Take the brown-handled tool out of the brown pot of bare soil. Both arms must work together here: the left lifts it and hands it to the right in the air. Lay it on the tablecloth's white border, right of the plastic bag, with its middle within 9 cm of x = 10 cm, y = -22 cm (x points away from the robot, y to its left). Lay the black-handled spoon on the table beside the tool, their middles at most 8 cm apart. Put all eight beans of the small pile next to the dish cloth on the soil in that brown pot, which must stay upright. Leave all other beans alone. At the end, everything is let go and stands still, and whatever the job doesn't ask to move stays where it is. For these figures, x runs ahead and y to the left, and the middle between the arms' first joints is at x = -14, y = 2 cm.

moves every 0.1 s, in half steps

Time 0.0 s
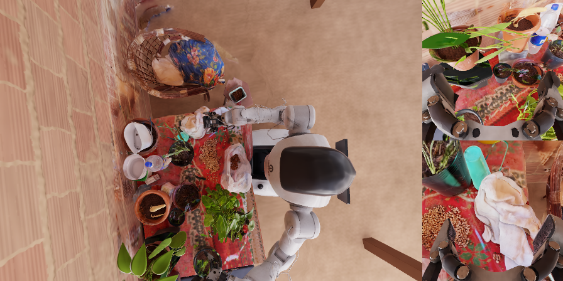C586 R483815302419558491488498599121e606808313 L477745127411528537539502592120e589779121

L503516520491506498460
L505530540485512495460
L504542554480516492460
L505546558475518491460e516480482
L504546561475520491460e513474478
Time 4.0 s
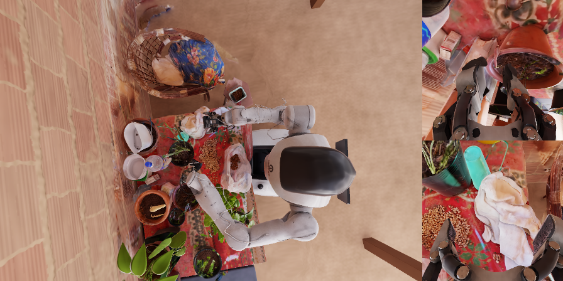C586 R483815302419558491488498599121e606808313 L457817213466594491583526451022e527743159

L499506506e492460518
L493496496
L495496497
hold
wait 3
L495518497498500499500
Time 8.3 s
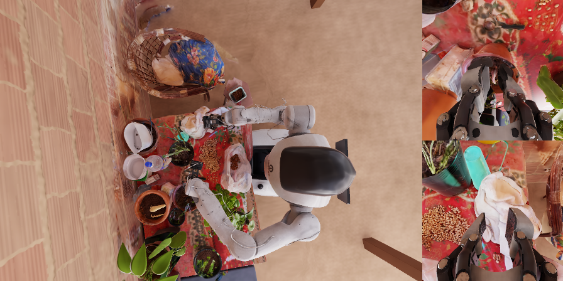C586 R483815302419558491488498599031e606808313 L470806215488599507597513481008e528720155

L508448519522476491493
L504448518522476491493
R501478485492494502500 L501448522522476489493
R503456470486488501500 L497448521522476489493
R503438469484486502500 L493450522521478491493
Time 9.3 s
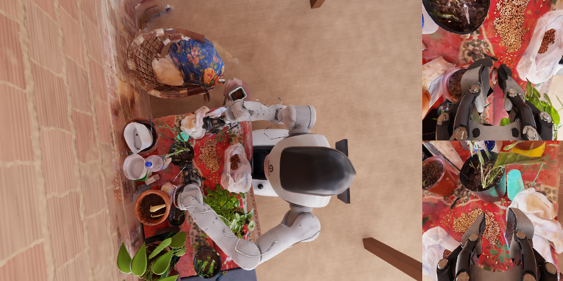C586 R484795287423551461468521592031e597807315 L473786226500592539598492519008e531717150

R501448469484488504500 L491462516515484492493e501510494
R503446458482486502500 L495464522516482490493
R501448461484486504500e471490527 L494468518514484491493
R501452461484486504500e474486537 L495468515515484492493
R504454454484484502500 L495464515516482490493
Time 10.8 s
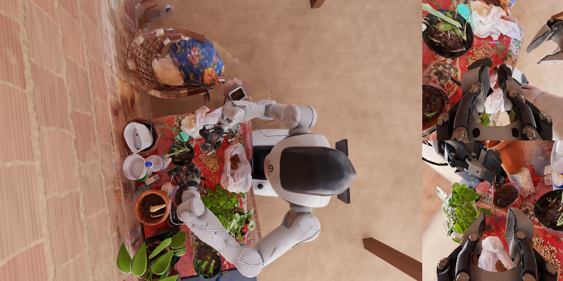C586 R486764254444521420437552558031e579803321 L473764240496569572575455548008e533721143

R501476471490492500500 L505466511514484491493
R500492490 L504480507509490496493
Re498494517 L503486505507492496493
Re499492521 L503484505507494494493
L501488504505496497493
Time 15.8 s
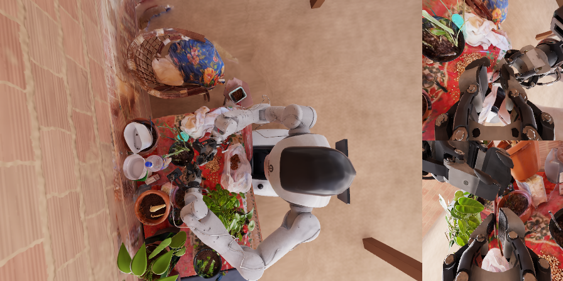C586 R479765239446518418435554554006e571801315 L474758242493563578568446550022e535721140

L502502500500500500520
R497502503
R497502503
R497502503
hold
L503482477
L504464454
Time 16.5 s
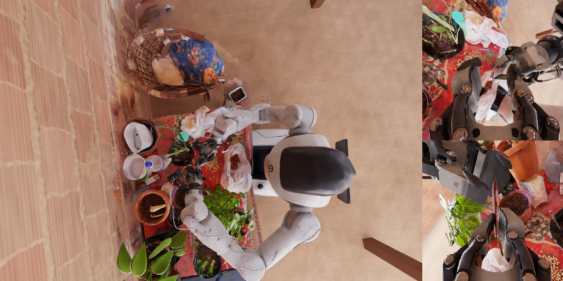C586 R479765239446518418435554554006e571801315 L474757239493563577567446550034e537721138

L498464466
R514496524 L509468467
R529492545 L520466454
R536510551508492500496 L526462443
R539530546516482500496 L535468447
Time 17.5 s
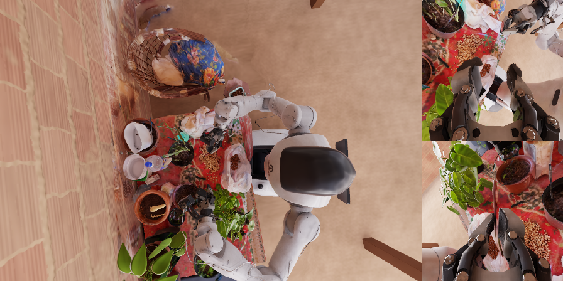C586 R494779255469538413421541546006e576795334 L490745213493563577568446550034e554721119

R533558536526478498496 L545486455
R536556533524476497496 L525488474
R534552533522476497496e500456551 L507494494
R534552533522476499496e499448556 L503496503
R533554537524476498496 L502496501
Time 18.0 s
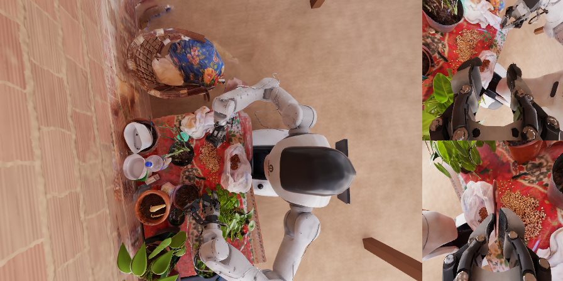C586 R502791263486554417413534536006e577786346 L494744209493563577567446550034e560722115

R534554533522476497496 L500496502
R534552533522476499496e495460532 L500496502
R536552533522476499496e496454536
R535552535522476499496
R534552533522476497496
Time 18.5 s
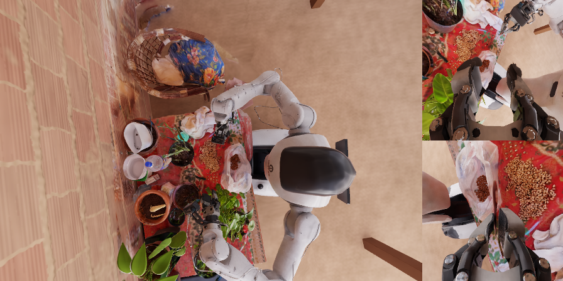C586 R512806272506571430406528521006e576777353 L494744209493563577568446550034e560722115

R534550533522476497496e494470518
R536550533520476499496e495464522
R535552537522478499496
R537552535522478497496
R536550533520476497496
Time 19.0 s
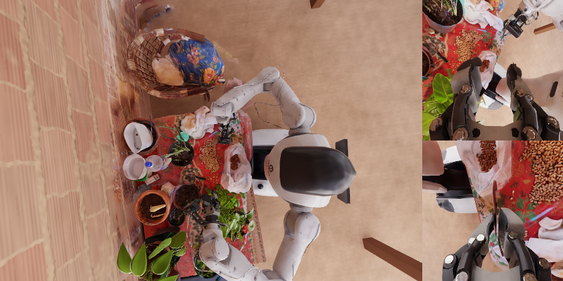C586 R521820280520583448404527505006e575772355 L494744209493563577568446550034e560722115

R535552535522476499496
R535552537522476499496
R537550535520476499496
R537550535520476499496
R537550535520476499496
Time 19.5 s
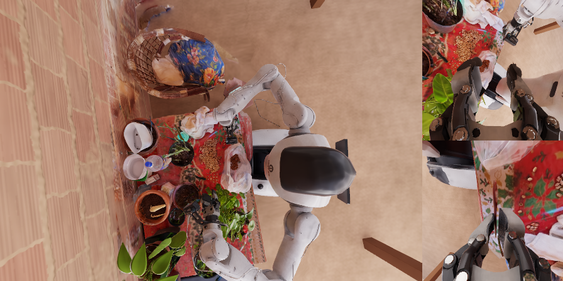C586 R530833289529591470404527489006e573768357 L494744209493563577568446550034e560721115

R537550535522478499496
R536552531520480497496 Le502488501
R533552525516482498496 Le502488501
R520532514508490498496
R516530507503494497496e492488502
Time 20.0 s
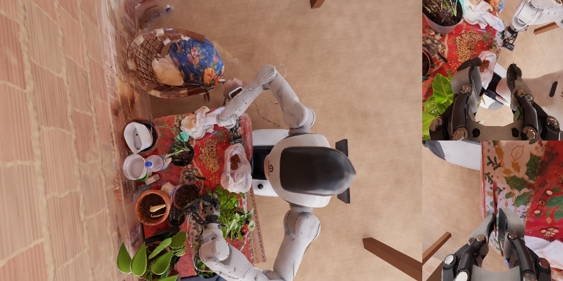C586 R537844295533593486407530480006e572768357 L494743209493563578568446550034e560720115

R512536507e488486501
R513534511504496499496
R510522508
R508518500
R508520500e490490500
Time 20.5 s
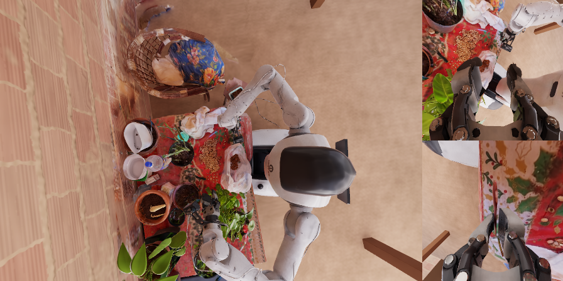C586 R539851296533594488407530478006e571767357 L494744209493563577568446550034e560720115

R506518501e486484501
R503514505
R503514503
R504514501
R506516501e487490499
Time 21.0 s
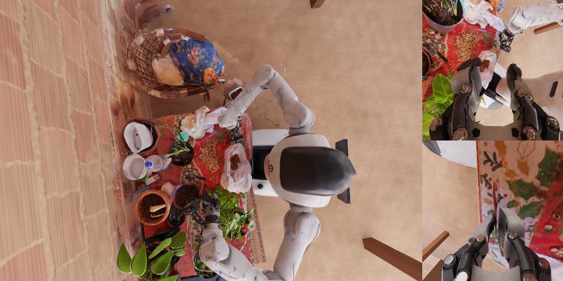C586 R540855296533594488407530478006e569765357 L494744209493563577568446550034e560720115

R504510501e487488499
R501502504
hold
hold
hold
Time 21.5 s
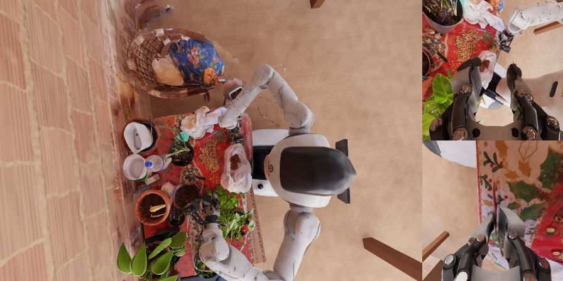C586 R540856297533594488407530478006e568764357 L494744209493563577568446550034e560720115

R500500500502500500517
R500500500502500500517
R500500498500500500512
hold
hold
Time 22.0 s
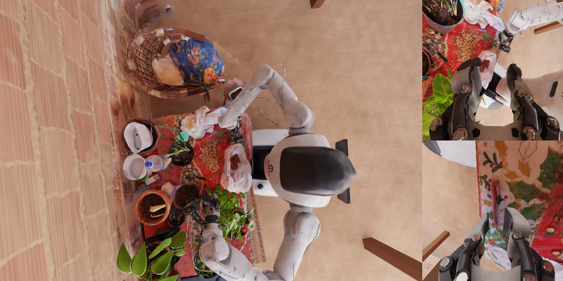C586 R540856297533594488407530478021e568764356 L494744209493563577568446550034e560720115

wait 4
R497472495500498502500
R491444488499494502500
R474442469498486509500
R463456457499482513500
R463466445497478513500e447478475
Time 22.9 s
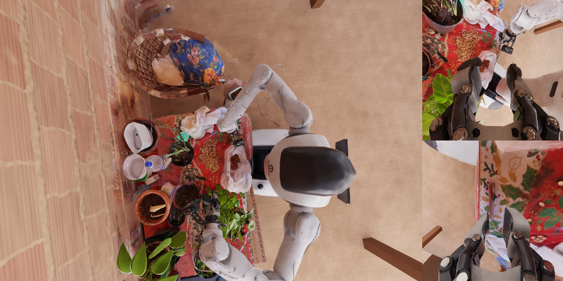C586 R535845290529595491408525469021e563761355 L494744209493563577568446550034e560720115

R461472445497478515500e442472472
R457472448500476516500
R457472446499476515500
R459474446499474515500
R457474446498474517500e453474464
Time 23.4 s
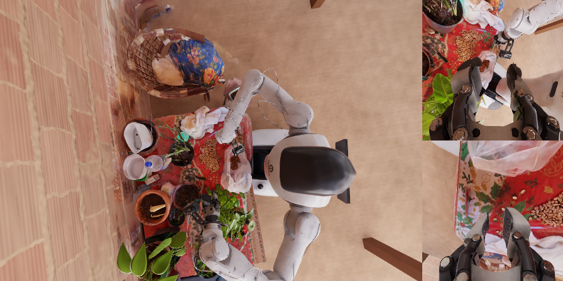C586 R526840278519598495414514451021e552758347 L494744209493563577568446550034e560720115

R456474444498472519500e452468462
R455476449500470518500
R457480446498470519500
R456482444498470519500
R458488444498468519500e453440449
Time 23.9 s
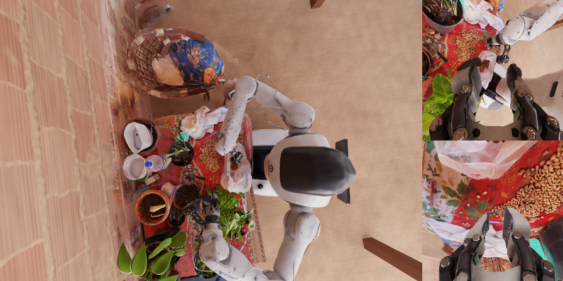C586 R515834262502600496431498428021e540750336 L494744209493563577568446550034e560720115

R455490447501468520500
R454496451503470520500
R457502446500472516500e471470445
R459508448501476514500
R457510448501478514500
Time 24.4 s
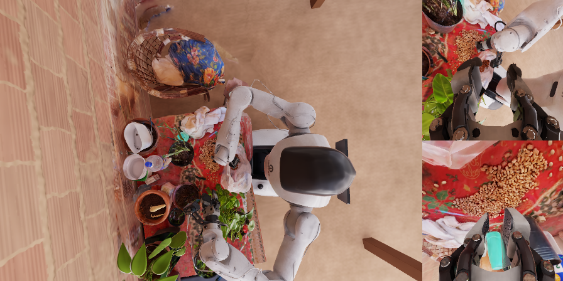C586 R503834248486599494452488413021e532743322 L494744209493563577568446550034e560720115

R461516445501480512500
R461520447500482510500
R463522447500484508500e483486436
R464522449500486508500e484480430
R458518452502486510500
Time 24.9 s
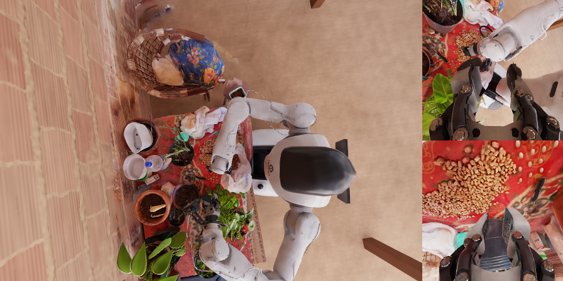C586 R493839234479597491467484407021e528742307 L494744209493563577568446550034e560720115

R458520450502488508500
R461522445501490506500
R463522447501492506500e500490420
R479514470e501476442
R477508479503496503500
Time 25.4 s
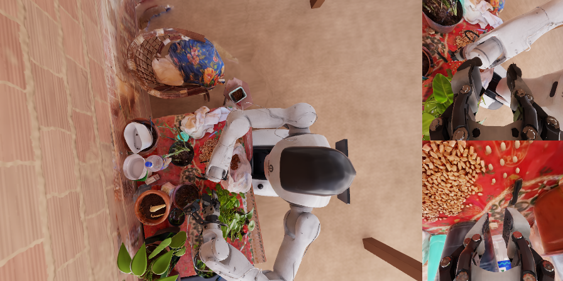C586 R485844222475596490475483405021e528741291 L494744209493563577568446550034e560720115

R473512473501496504500
R478512468499494504500
R490510482e506496466
R489508486e506494466
R485506487502498501500
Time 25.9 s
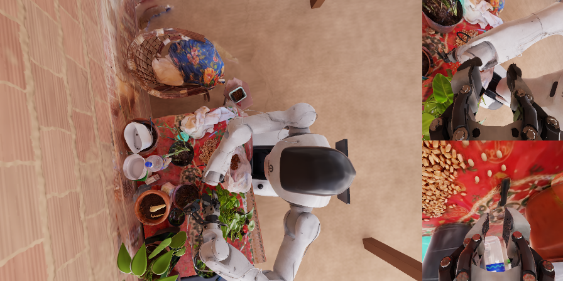C586 R481846217473596489478483404021e529742282 L494744209493563577568446550034e560720115

R486506485
R493506487500498502500
R493506489
R493506489500498500500
R493506487
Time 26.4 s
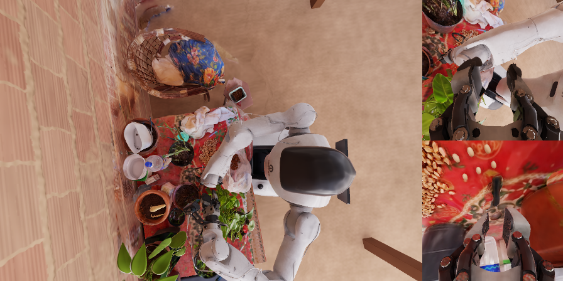C586 R478848213473595488480483404021e530744278 L494744209493563577568446550034e560720115

R494504491500498502500
R499504494
hold
hold
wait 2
R498516499
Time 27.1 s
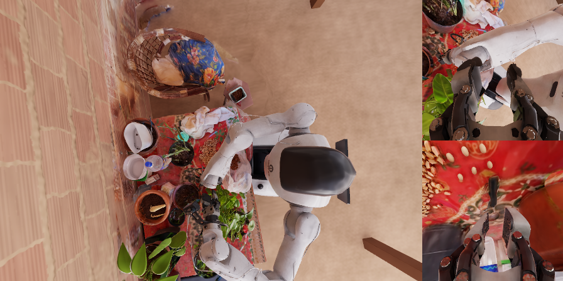C586 R477849212472595488481482403021e531745276 L494744209493563577568446550034e560720115

R494528499500502500500
R496530501
R500518498
R500514498
R498514499500502498500
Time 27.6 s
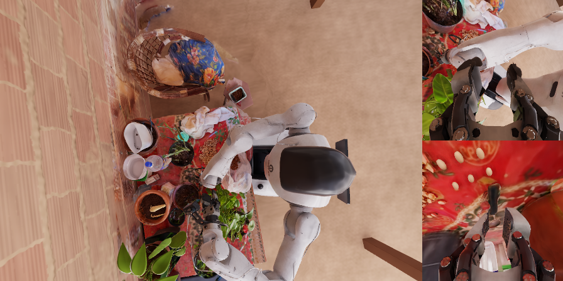C586 R476853212472595488480482404021e532750274 L494744209493563577568446550034e560720115

R498516500
R498516500
R502510500
R502506500
R500506500
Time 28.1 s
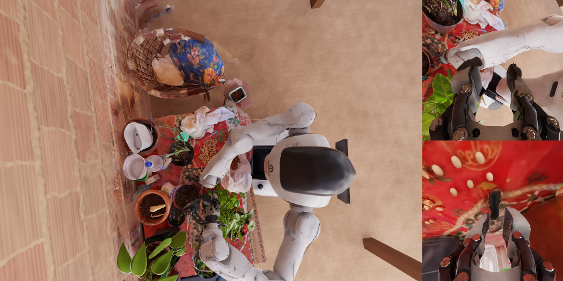C586 R476856212472595489479483404021e533753272 L494744209493563577568446550034e560720115

R502508500
R502510500
R501506498e501514504
Re499510506
hold
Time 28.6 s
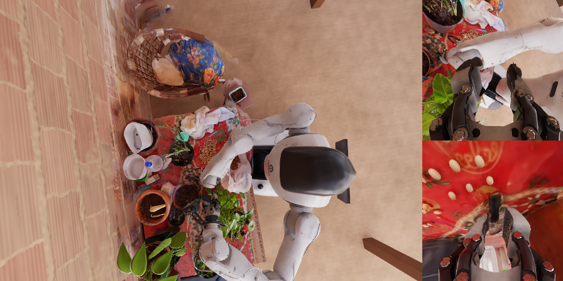C586 R476858212472595489480483404021e534755272 L494744209493563577568446550034e560720115

hold
R502502501
R500504502
R500504502
R502504501
R502504501
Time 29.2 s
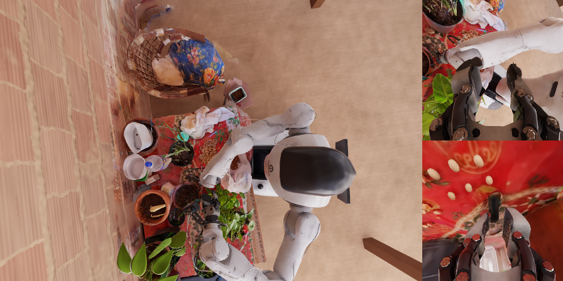C586 R476858212472595489479482404021e534755272 L494744209493563577568446550034e560720115

R502504501
R502504501
R502504501
R502504501
R502504501
R502504501
R502504501
R502504501
R502504501
R502504501
R502504501500500500480
R502504501500500500480
R502502500500500500488
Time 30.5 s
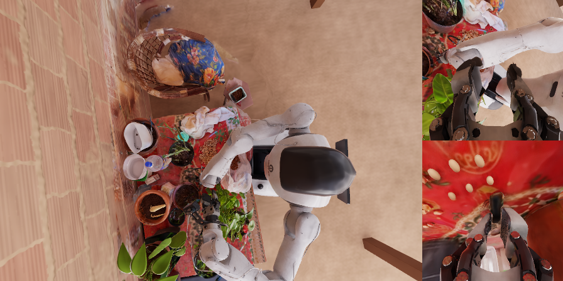C586 R475858212472595489479482404014e533754273 L494744209493563577568446550034e560720115

R502502500500500500488
R502502500500500500488
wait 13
R512474506
R519446512500502500490
R524440525496508501490
R529452538494514501490
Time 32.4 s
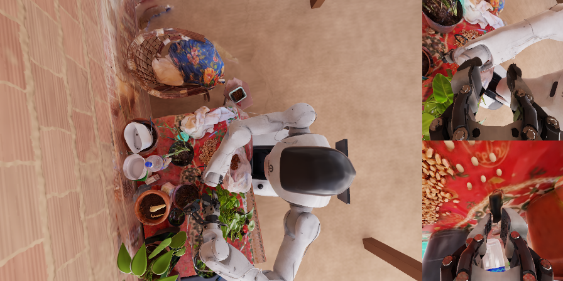C586 R480850217471595489474481405013e530747282 L494744209493563577568446550034e560720115

R536464549496516499490
R534466550496516499490
R529466553496516499490e493454557
R525464554496516499490e495448550
R516460560499516502490
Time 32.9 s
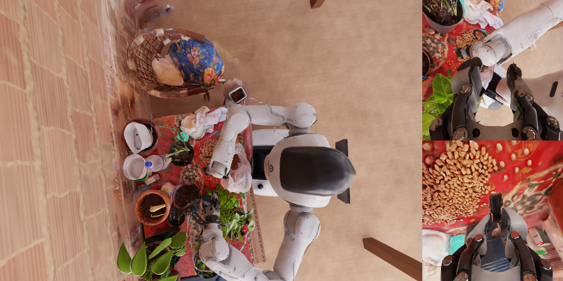C586 R489843230471595491459479411013e527738299 L494744209493563577568446550034e560720115

R516462560498518500490
R517460556498518499490
R515458554500518498490e508456545
R515460554500518498490e509456541
R512462559500520500490
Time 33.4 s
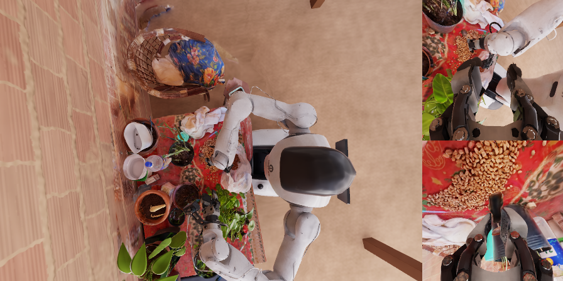C586 R494834245472596495444479420013e529730312 L494744209493563577568446550034e560720115

R514466562501522498490
R518468561501522498490
R518472561501522498490
R523476562503524497490
R525482562503526497490
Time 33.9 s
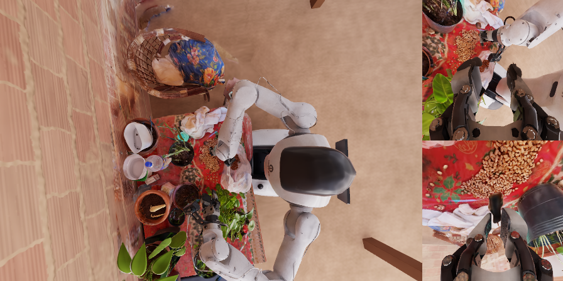C586 R500828261476597502427483434013e533724323 L494744209493563577568446550034e560720115

R528486559503526495490
R534496558505528495490
R537504555507530494490
R544516549507528494490e510516526
R545522545507528494490e508524525
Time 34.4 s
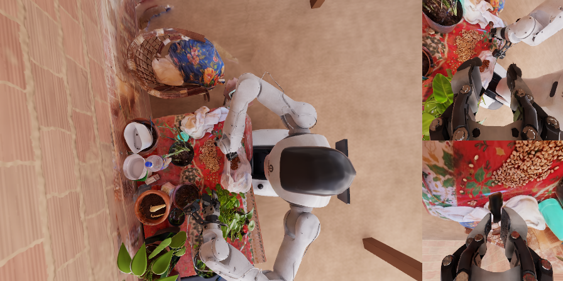C586 R509830276483598513411491455013e537724330 L494744209493563577568446550034e560720115

R551534533504526493490
R548538528505524495490
R551544525507522494490
R550546521507522494490
R549548517507520494490
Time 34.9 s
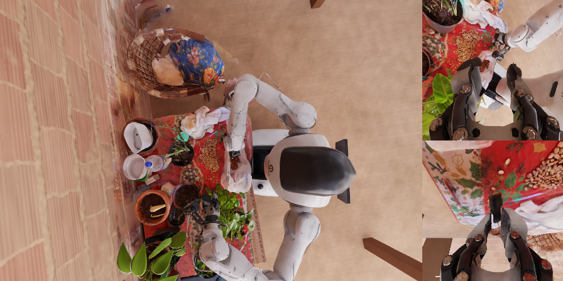C586 R521840282491597521403496476013e536732331 L494744209493563577568446550034e560720115

R547548516505516495490
R527530510503508497490
R518528506504506499490
R513532505502506500490
R518534506501506498490
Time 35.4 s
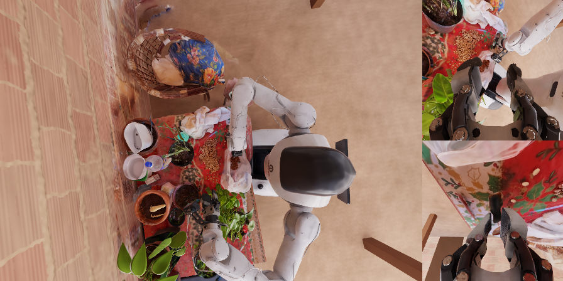C586 R529850285496597524401500484013e535738330 L494744209493563577568446550034e560720115

R509522504
R504518501
R500518500
R500516500
R500514500
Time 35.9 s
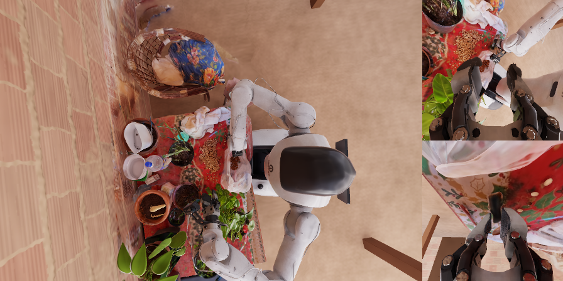C586 R530855285496597524401500485013e535742329 L494744209493563577568446550034e560720115

R500512500
R500512500
R498514500
R498508500
hold
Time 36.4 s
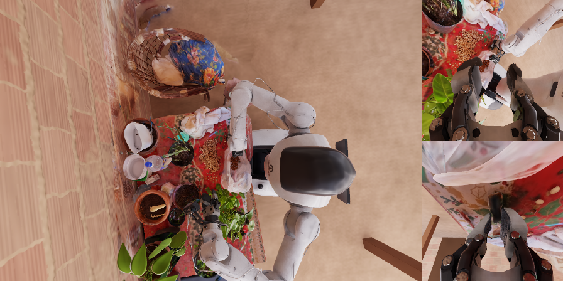C586 R531858285497597524401500485013e534744328 L494744209493563577568446550034e560720115

R496498499
R496498499
R496498499
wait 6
R500500500500500500514
R500500500500500500513
R500500500500500500509
hold
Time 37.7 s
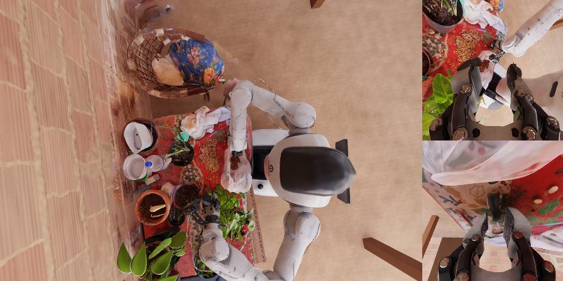C586 R530857285496597524401500485024e534743328 L494744209493563577568446550034e560720115

hold
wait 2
R499474502500496500500
R497446503500492498500
R490452509497480497500
R483470514495468497500
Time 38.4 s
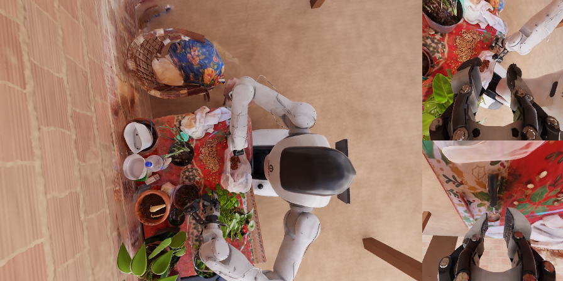C586 R529849286495597522404501474024e536737331 L494744209493563577568446550034e560720115

R487482522497466495500
R487488522497466495500
R485492522497466495500
R487492522497466495500
R487492522497466495500e522492534
